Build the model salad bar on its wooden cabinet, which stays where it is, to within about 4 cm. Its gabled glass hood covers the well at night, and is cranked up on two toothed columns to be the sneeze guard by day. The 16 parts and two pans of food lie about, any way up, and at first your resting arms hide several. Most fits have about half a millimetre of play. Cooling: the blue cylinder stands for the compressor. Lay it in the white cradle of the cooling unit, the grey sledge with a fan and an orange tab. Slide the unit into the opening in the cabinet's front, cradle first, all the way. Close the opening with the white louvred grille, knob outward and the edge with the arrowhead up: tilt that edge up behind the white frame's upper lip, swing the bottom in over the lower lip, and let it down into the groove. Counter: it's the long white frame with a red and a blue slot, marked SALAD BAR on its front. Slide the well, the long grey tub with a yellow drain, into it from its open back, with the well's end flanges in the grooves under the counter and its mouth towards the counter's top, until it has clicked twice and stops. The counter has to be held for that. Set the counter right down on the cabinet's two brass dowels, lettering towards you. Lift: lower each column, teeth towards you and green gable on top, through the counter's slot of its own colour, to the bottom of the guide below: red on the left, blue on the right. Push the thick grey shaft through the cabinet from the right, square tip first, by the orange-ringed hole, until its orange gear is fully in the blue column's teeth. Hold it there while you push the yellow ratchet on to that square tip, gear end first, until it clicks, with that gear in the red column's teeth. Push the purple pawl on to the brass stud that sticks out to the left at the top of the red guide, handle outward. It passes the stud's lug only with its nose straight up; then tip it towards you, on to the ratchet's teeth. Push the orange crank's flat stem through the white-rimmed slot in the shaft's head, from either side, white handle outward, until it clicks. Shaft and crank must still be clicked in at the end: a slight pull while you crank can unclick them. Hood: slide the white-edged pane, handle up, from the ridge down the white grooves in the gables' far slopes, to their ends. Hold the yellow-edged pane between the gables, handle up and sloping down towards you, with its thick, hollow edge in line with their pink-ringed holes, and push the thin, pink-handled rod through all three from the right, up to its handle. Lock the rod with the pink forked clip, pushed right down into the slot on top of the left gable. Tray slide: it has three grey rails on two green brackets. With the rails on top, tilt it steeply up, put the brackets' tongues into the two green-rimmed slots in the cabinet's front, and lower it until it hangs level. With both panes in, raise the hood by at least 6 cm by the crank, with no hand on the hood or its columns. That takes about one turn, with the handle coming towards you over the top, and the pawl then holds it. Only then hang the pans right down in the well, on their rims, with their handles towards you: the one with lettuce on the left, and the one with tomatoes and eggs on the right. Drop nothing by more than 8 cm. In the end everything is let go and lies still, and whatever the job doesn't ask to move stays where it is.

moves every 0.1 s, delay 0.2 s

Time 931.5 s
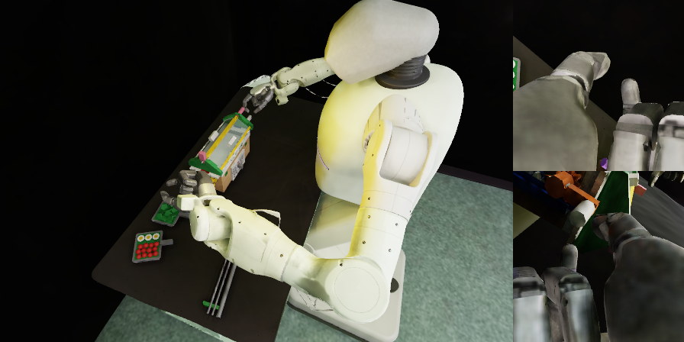C549 R495680483469534411586470458027e606631513 L437653359402505520520507598024e547633286

R498503494
R499503494
R499502496
R499502497
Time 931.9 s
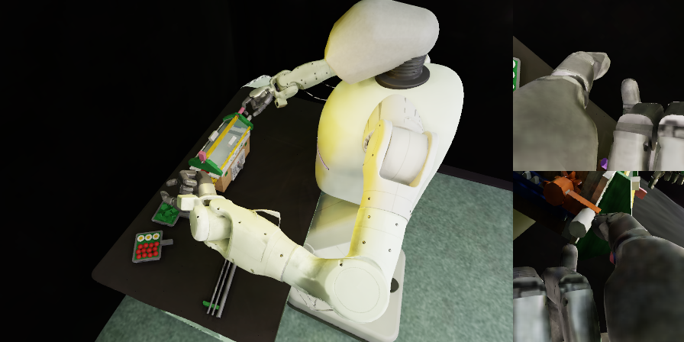C549 R494682480468533411586471459027e605632512 L437653359402505520520507598024e547633286

R498502497
R498502496
R499502496
R499502497
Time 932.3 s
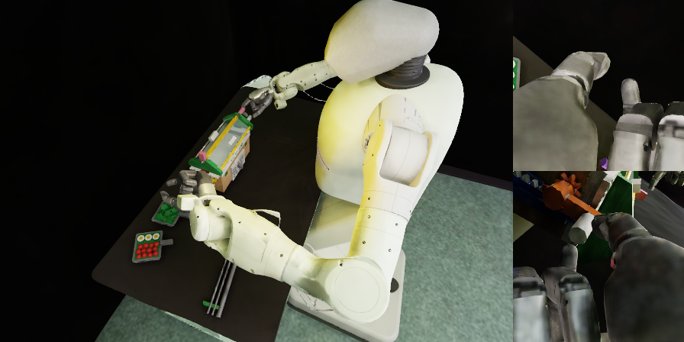C549 R493682479468533411586471459027e604633512 L437653359402505520520507598024e547633286

R499502497
R499502497
R499502497
R499502498
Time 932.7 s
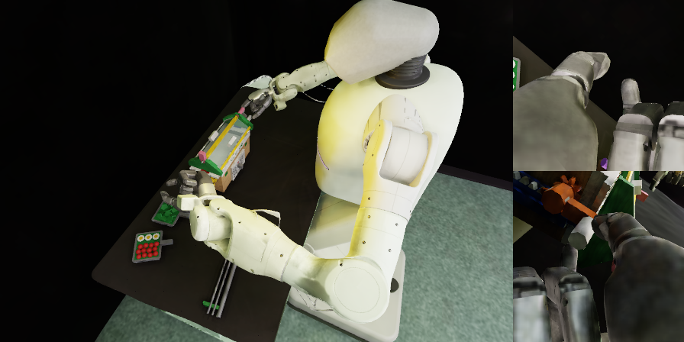C549 R493683477468533411586471459027e604633512 L437653359402505520520507598024e547633286

R499502498
R499501497
R499501497
R499500498500500499491
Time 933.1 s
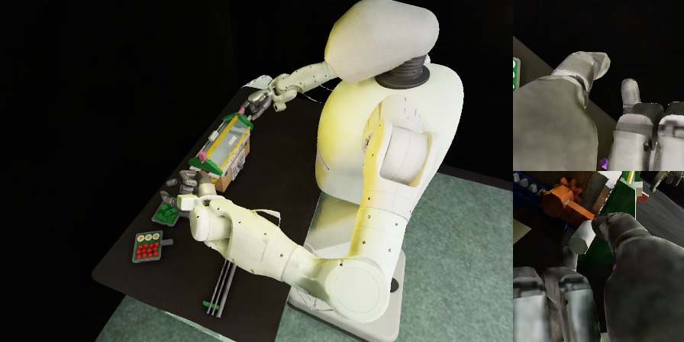C549 R493683476468533411586471459027e603634511 L437653359402505520520507598024e547633286

R498499499500500499491
R498499499500500500483
R499500500500500500487
R500500500500500500494
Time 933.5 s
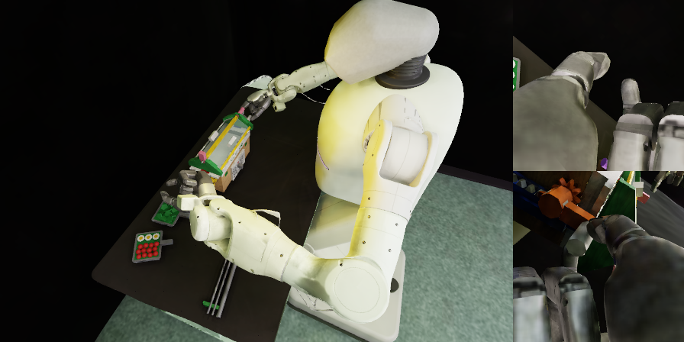C549 R492683475469534411586471459017e603634511 L437653359402505520520507598024e547633286

R500500500500500500494
R500500500500500500494
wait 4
R506501498
R511503496
